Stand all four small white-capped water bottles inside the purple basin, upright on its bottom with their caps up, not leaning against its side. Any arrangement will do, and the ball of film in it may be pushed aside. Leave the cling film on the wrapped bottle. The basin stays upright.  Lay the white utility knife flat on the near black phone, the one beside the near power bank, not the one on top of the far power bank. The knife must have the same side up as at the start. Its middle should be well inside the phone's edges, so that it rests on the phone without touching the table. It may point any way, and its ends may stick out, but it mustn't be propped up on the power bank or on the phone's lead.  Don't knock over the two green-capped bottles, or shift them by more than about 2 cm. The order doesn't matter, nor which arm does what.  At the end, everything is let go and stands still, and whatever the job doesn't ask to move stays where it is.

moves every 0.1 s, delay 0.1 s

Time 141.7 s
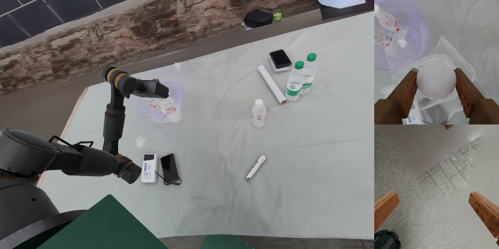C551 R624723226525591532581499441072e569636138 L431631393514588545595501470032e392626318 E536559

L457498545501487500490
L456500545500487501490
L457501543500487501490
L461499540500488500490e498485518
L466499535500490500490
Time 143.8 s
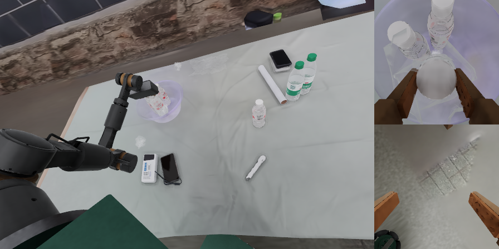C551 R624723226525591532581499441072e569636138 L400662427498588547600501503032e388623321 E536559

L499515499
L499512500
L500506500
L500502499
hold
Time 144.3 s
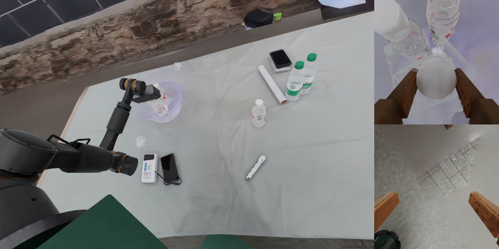C551 R624723226525591532581499441072e569636138 L400668427497588547600501503032e388624319 E536559

hold
hold
L500500500500500500525
L500500500500501500525
L500500500500501500517
L500501500500500500506
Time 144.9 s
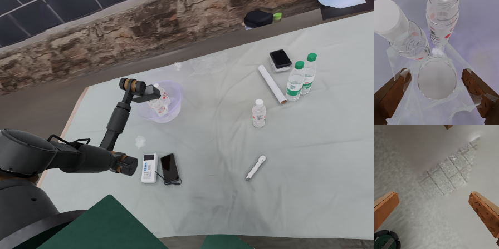C551 R624723226525591532581499441072e569636138 L400668427497588547600501503053e388624319 E536559

L500493500
L500485499
L503469497
L504456496
L521455492501503500500
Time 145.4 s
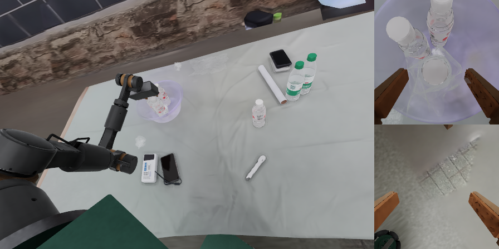C551 R624723226525591532581499441072e569636138 L401659426497588547600501503056e388623320 E536559

L538461486501505500500
L552479482500510499500
L560495481500515499500
L562503479500515500500
L562505478500513500500
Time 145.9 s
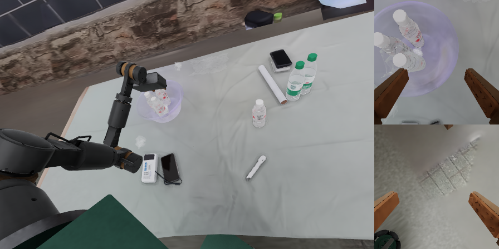C551 R624723226525591532581499441072e569636138 L424645417506588548599501487056e395623322 E536559

L562506478500512500505
L562505478500512500505
L562505479500513500500
L562505479499513499500
L561505478499513499500
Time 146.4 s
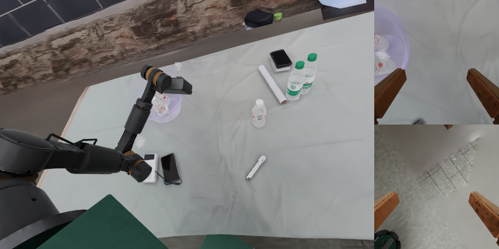C551 R624723226525591532581499441072e569636138 L456648404516588545593501464061e406626319 E536559

L560504479500512500500
L561504478500512500500
L562504478500513500500
L562504478500513500505
L560504479500512500505
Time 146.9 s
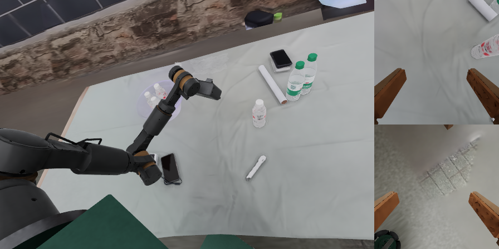C551 R624723226525591532581499441072e569636138 L488650392526588540583501444062e420626318 E536559

L561504478500512500500
L562504478500513499500
L556503481500512499500
L549503483500510500500
L535502487500507500500
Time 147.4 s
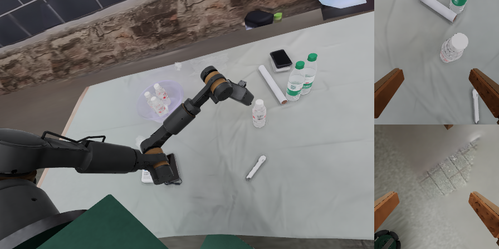C551 R624723226525591532581499441072e569636138 L519653380534588534569501427065e434623318 E536559

L522501491500504500500
L510501496
L503500499
hold
hold
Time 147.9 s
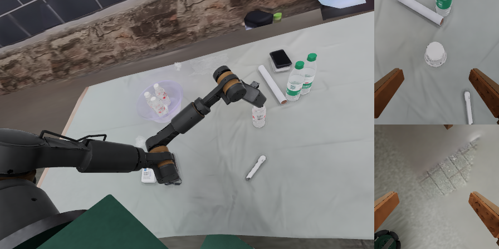C551 R624723226525591532581499441072e569636138 L527653377536588532565501424065e440620318 E536559

hold
L502505502
L504510504
L507518508499500500495
L511524511499500500495
L511526512500500501491
L511526511500500500493
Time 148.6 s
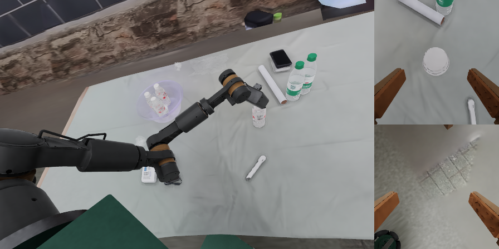C551 R624723226525591532581499441072e569636138 L531662381536588531565501424060e441619319 E536559

L508519508500500500494
L504512505
L502506503500500500466
L501501501500500500467
L500500500500500500476
